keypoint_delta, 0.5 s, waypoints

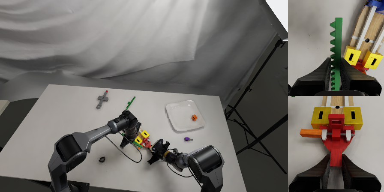R 70 899 336, -54 64 54, 71 0 71, 18. L -47 816 350, 1 100 0, 55 0 83, 16. Camera 919, 2 77 64, 100 -3 0

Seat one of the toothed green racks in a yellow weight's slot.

R466500481499499497475499479 L501505497489500489506500516
